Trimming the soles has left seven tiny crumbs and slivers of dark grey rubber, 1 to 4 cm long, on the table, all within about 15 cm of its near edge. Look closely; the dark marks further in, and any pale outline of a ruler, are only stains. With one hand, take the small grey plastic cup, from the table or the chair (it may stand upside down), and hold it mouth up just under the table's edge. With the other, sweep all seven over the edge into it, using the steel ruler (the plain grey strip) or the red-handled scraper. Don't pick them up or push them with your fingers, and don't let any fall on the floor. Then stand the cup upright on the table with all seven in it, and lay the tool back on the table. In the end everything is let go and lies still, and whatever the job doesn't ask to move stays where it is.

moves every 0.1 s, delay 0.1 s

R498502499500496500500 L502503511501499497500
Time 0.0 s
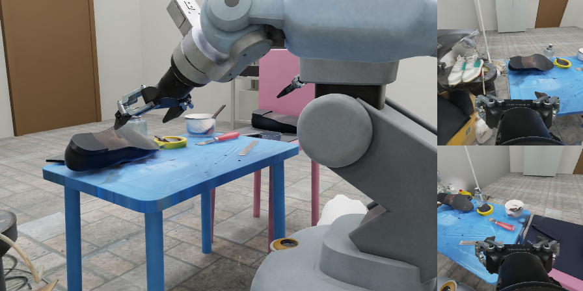C513 R545534574422561517525505597104e667490497 L461533436443560556571501570104e591494372

R497504499500492500500 L505505522502499494500
R496507500501490500492e512489534 L506504533503499493490e484504489
R496508500501489500492e512487538 L506505537503499493490e466479453
R498510497500489499494 L509506537502501492492
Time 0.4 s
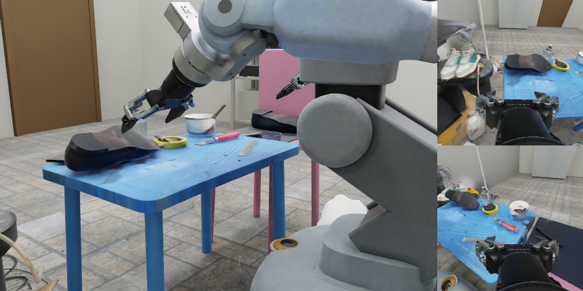C513 R543536574420560507511504599098e670488506 L462535446446562557567491573096e584493367

R498509498500489499493 L514511535501501491490
R496508499500488500494 L512510536502500491492
R496509500500488500500 L511509538503500491494e444495475
R496509500500489500494 L510507537502501492491e446502485
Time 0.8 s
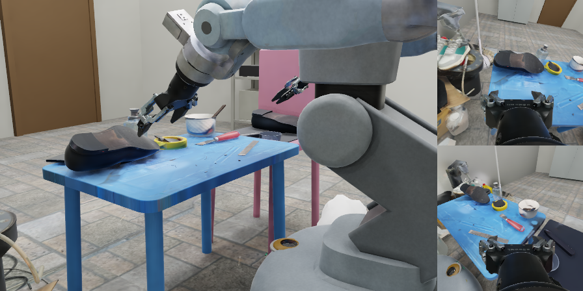C513 R542539572421560493494504600091e671486519 L467539460454568558564480574087e565488353

R496508499500489500495e498495533 L510507537502500492492
R496508499500488500500e497494533 L509506537503500492495
R496509499500488499493 L510505537504500491491e460517507
R496509500501488500494 L511506535503499491492e462518510
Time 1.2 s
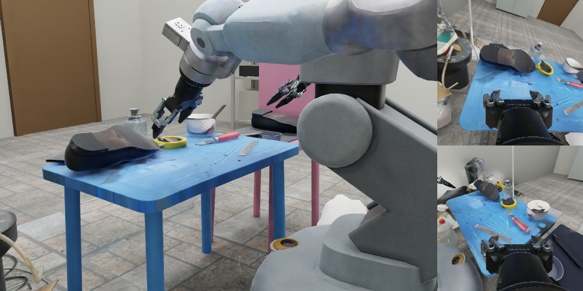C513 R540542571423560479477503597086e670485532 L471542474463571560559468574078e549494353

R496508499501489500495 L510505533502499492494
R496509500500489499493 L513503534503499492491
R495508499500488500494 L515502535504499492492e480523521
R496508500500489500500 L516503533504499491494e477517518
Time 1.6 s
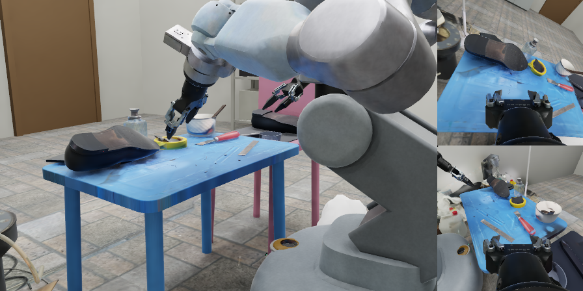C513 R538545570428560467460502591077e666484544 L477544487471573562553458574066e539503361

R496509499500489500494 L516503531503499491491
R495508500501488500494 L518502532503498491492
R496508500501488500500 L520501532504498491494e484515520
R496507500500489500493 L521500531504499491490e479509515
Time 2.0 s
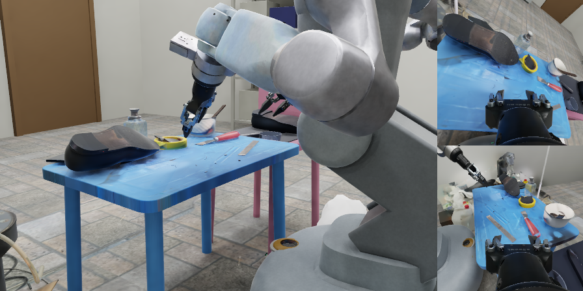C513 R536547569434560455444501583071e660484555 L485545500479573565544448573057e535511370

R496508500500489499494 L522502527502499492492
R495508500501488500500 L523500528503498491494
R495508500501488500494 L526499529504499490490e487510518
R496508500500489500495 L524499528503499491492e482506515
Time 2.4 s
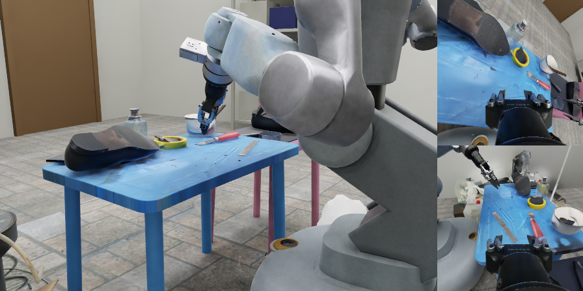C513 R534550568443561444431501572065e653483566 L495545511487573567534439572047e531516378

R495507501500489500500e478492526 L524501526502499492494
R495508501501488500493e476491527 L526500529503498491491
R496509501501487499494 L527500529504498490492e501512522
R496508500501489499500 L523499525503499491495e498508518
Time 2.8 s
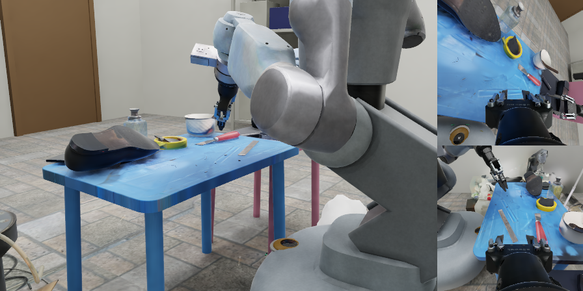C513 R533553567455561435419501558058e643482574 L505546521495572570524433570036e530520385

R493508500501487500493e471506515 L519500521502499493495
R492510499501484501494e464507517 L517499520503499493500
R492510500501484500492 L511500511502500496500
R492510499500485500494 L503500504
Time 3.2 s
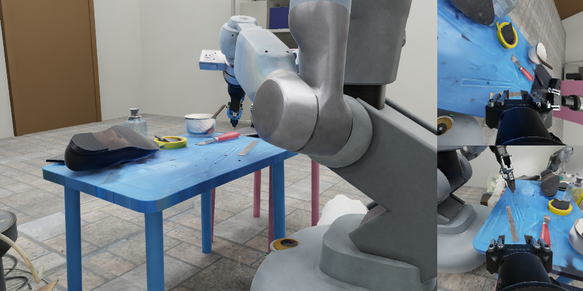C513 R531557566470562428408500539051e632486579 L512546528500570572518430569031e530523391

R492511495500491501495
R493513493500496500500
R497510494e493491508
R498508494e496486511
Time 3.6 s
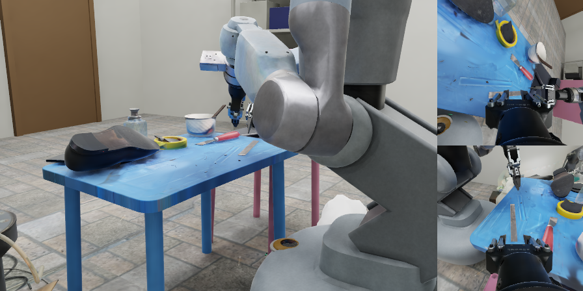C513 R528561562476561424405500530046e624489581 L512546528500570572518430569031e531523391

R501509497
R499508493 Le495499500
R498507494 Le494499499
R499504496e498488508
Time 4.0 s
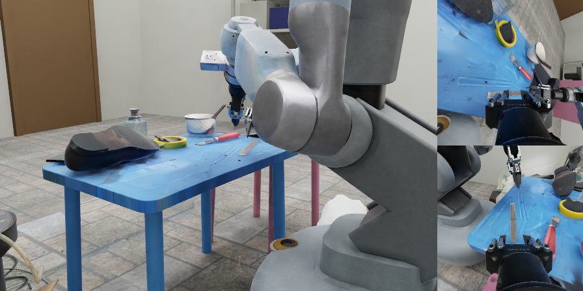C513 R528564561476562425405500530046e622486584 L512545529500569572518429568031e530523391

R500504498e497485510 L500501498
R502506502
R500505500
R499505500
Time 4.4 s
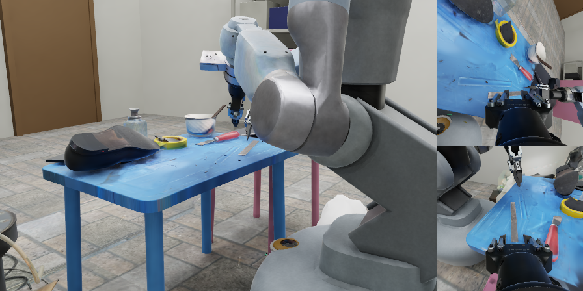C513 R528566561476562425405500530046e621483586 L512546528500570572518429569031e530523391

R499506500e496493505
R500505500e496491506
R503504502
R503504502
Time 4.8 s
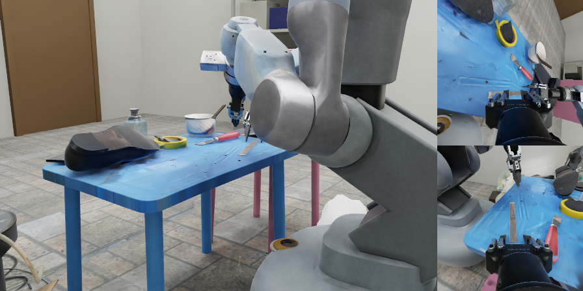C513 R527567560476561425405499530046e620482587 L512546528500570572518429569031e529523391

R503504502
R503504502
R503504502
R503504502
R503504502
R503504502
R503504502
R503504502
R503504502
R503504502
R503504502
R503502502501500499485
R503500502501500499485
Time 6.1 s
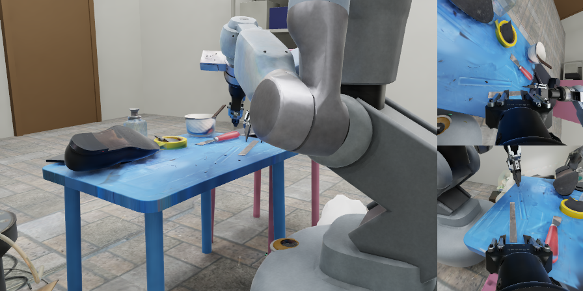C513 R527567560476561425405500530043e620482587 L512545528500570572518429568031e529523391

R502500502501500499465
R501500501501500500472
R500500500500500500483
R500500500500500500489
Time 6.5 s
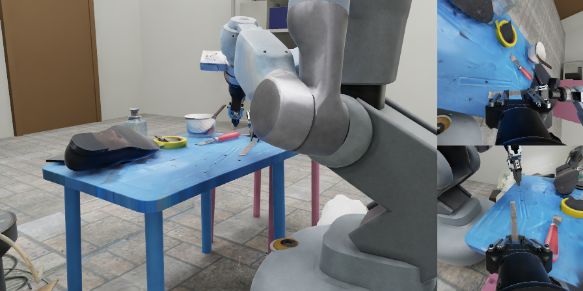C513 R527566561476562425405500530019e621481587 L512545528500570572518429568031e529523391

R500501500500500500489
R500501500500500500489
R500490499
R500479499499501499490
R500481494496507498490e512480506
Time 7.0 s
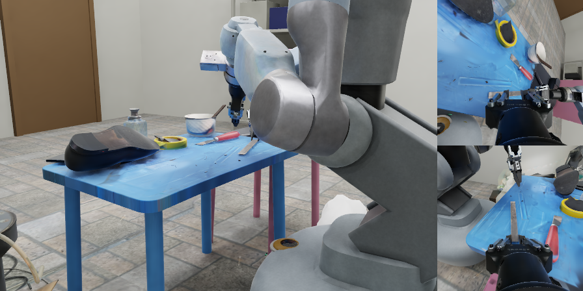C513 R528563560476562425405501531019e623479588 L512545528500570572518429568031e529523391

R500489490494513497490e516480503
R505496486493514495490
R504496485492514495490
R504496485492514495490
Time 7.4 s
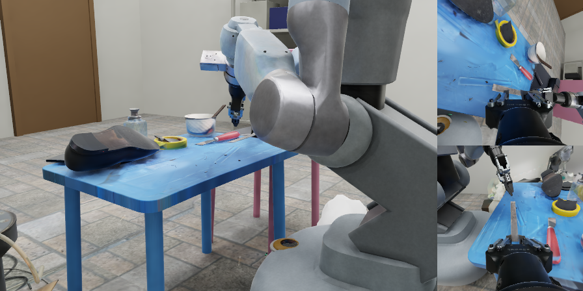C513 R527560556463555425414510550019e629472588 L512545528500570572518429568031e529523391

R503495486492515495490
R503495485492515495490
R503495485492514495490
R504495485491514495490
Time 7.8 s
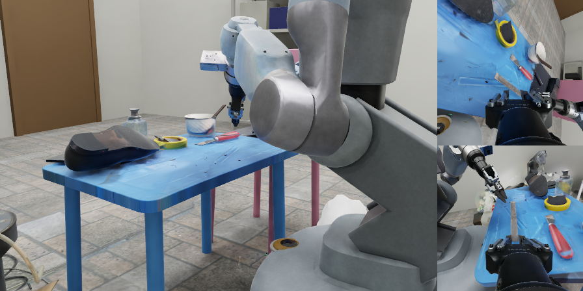C513 R527558552450550429428522566019e635466587 L512545528500570572518429568031e529523391

R504496485491515495490
R505497484492515495490
R505496482492514495490
R504495482491514495490
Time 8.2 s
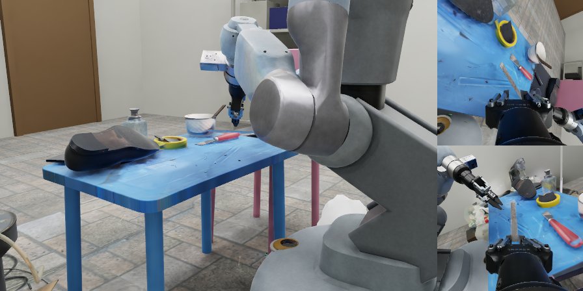C513 R528556547437545437447535577019e639459587 L512545528500570572518429568031e529523391

R504495483491514495490
R504495483492514495490
R504495483492514495490
R504494482491514496490
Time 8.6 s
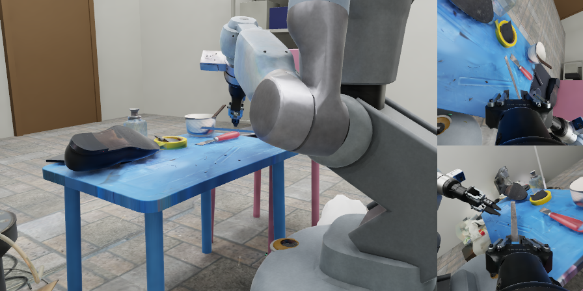C513 R528555542427543447468547582020e641454587 L512545528500570572518429568031e529523391

R503494483491515496490
R503495483491515495490
R503494482491514495490
R503494483491514496490
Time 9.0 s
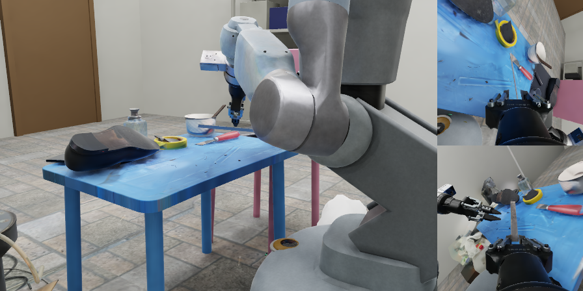C513 R529553537419542459490559580020e642450587 L512545528500570572518429568031e529523391

R503494485492513496490
R503496488494508497490
R501496490496506498490
R501498494496507498490
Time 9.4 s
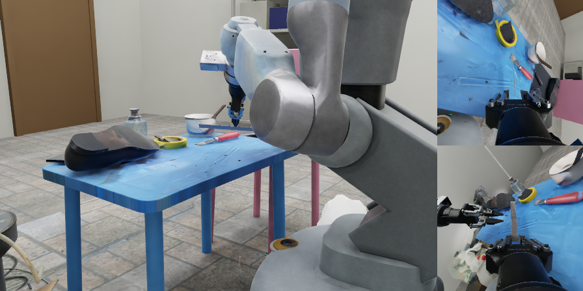C513 R529552534415543468505565576020e642450587 L512545528500570572518429568031e529523391

R501496491495507498490
R501497492496507498490
R500496491496507498490
R500497491496507498490
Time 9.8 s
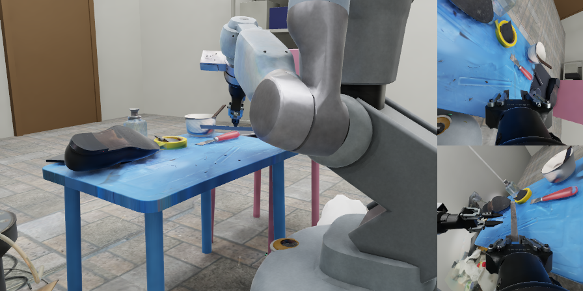C513 R530551531414544475515569571020e643451586 L512545528500570572518429568031e529523391

R500497493497504499490
R500498496
hold
hold
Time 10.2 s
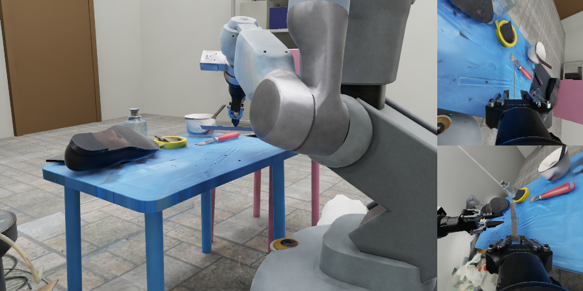C513 R530551530413544477518570569020e643452586 L512545528500570572518429568031e529523391

hold
L500506507500500500494
L500512514500500500494
L501514517500500499491
L501513516500500499494
L500507510500500500476
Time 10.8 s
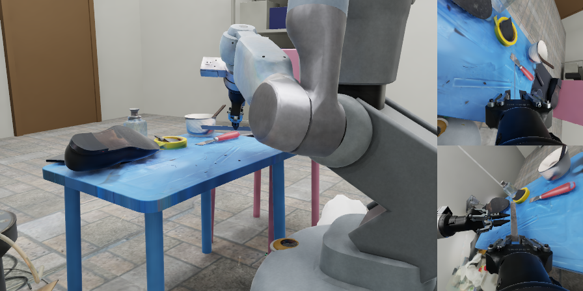C513 R530551530413544477518571569020e643452586 L512550533501570572518429569022e529524394

L501502505500500500479
L500499503500500500488
L500499502
L500499502
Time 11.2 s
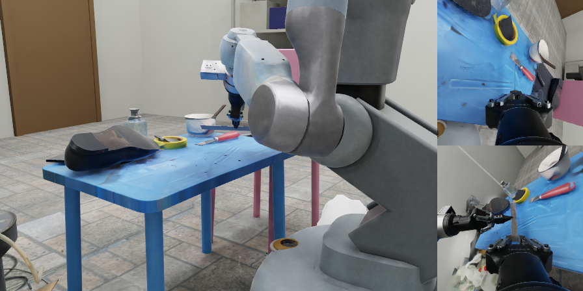C513 R530551530413544477518571569020e643452586 L512551534501570571518430569002e529525395

hold
R500500500500499500514
R500500499500499500512
R500500500500500500509
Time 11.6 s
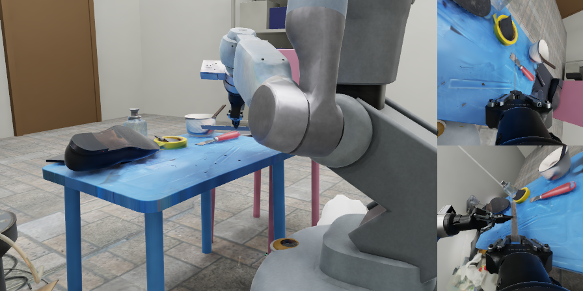C513 R530551529413544476517571568028e643452586 L512551535501570571518430569002e529525396

hold
hold
hold
hold
R511495504500500500529 L496502492497501501499
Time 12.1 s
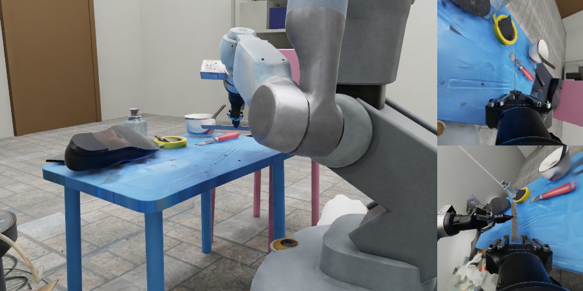C513 R530551529413544476517571569030e643450586 L512551535501570571518430569002e529525396

R522490508500500500529 L491503484494502503499
R525496517504499500536 L485503477492504504499
R521502526508499502521 L483503474491505505499
R517506529509500502512 L481503475492503505499
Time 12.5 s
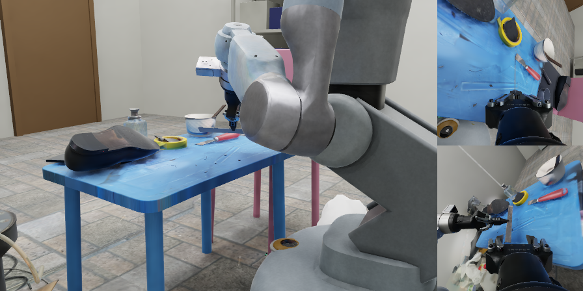C513 R537547536412543478515567572071e641442588 L508553527501577564525438575002e523523395

R515510531510500501509 L484503477492503504499e468487489
R513510532511499502507 L485504475491504504499e462483488
R513511535512499502505 L483503475491505505499
R510509524508500501500 L489502483494503504499
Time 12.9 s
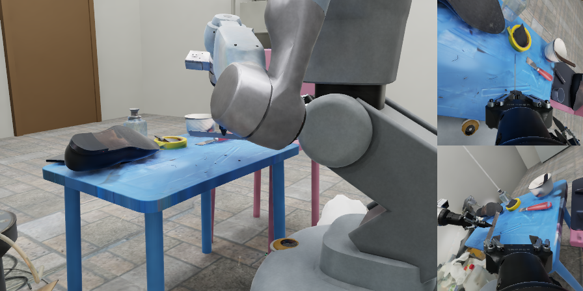C513 R542550549411543485513556582079e640439588 L502554518500584554532449580002e512518391

R510509524508500501506 L488503483494503504499e472484491
R511509529510499502506 L487504477492504504499e465478489
R513512536511500502500 L482504473490504505499
R510509525508500501500 L489502483493503503499
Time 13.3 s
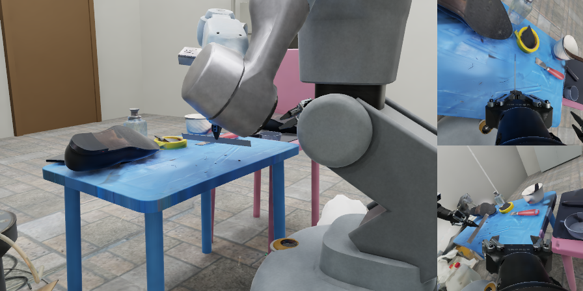C513 R546554560410543489511546588084e640438588 L497555510498589545538459583002e502512388

R507507525508499500506 L489503483494503503499e474480492
R505503517506500502506 L493503487496502502499e473477491
R507505524507499501500 L488503483494502503499
R504503515505500501500 L494503488495502502499
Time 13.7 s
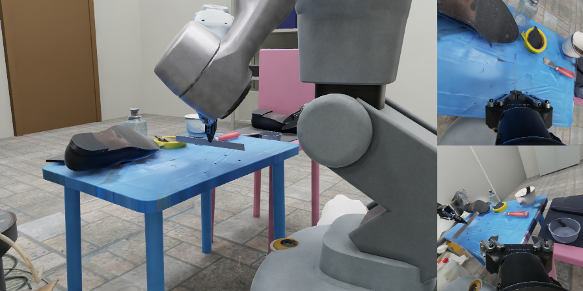C513 R549556567410544491509538592090e642438587 L494556505497592539543466584002e494506387

R503502510504502504500 L495502493e484484495
R505502514506500503500e515507491 L493503486496501502499e479478493
R504503515506501505500e521513487 L491503486496502502499
R503503516506501505500e527516482 L494502491497501501499
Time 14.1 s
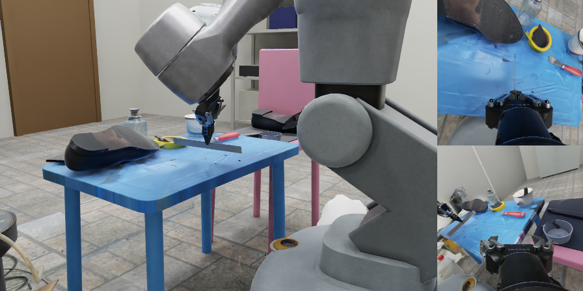C513 R551556571410544494510534594090e645439585 L491556501495593535545470584002e488500386

R505506524508501506506e532523477 L493503485495502502499e485483497
R507510532511500506506e534528474 L486504476491503504499e480476495
R508513540514500506500e535534471 L482504473490504505499
R504512531511500504500e529531473 L488503482494503503499
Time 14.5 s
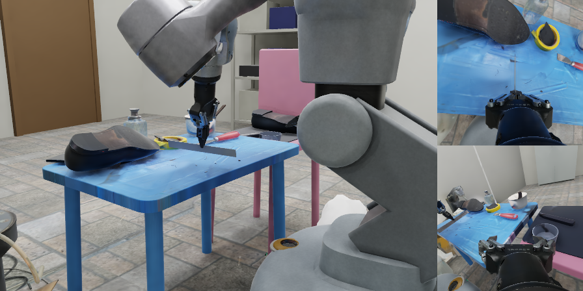C513 R554558581408539498507522597095e653444579 L488557495493596527550480584002e483494385

R505510531509500503506 L488504481493502503499e487480496
R507507532510499503506 L487505476491503503499e483476497
R511510534510500502500e520528474 L483504475491503504499
R508507524507501502500e522527470 L488503480494502503499
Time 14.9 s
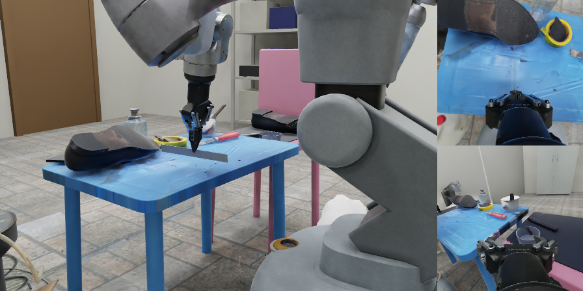C513 R557562591407536501505509599100e660454571 L483559487490598518554491583002e478487385

R506504523506502502500 L490504483495502503499e490482497
R504502519506500501500 L490505482494502503499e487479498
R505504516505500501500e510520479 L490504484494502502499
R505504510503500500500e513523473 L493503488496501501499
